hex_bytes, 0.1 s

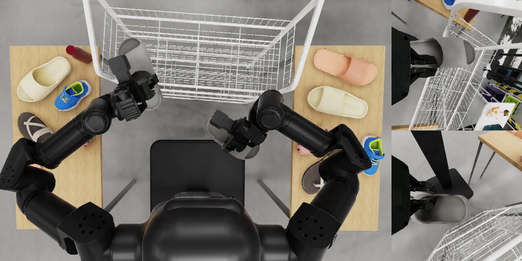R 111 1086 -124, -23 93 -28, 48 36 80, 6. L -166 1000 130, 13 90 42, 94 -25 25, 7. Camera 1109, -1 100 -6, 100 1 0

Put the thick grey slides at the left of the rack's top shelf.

86481D7B48267B775CFFF8937E08237DD7B78E0FFF
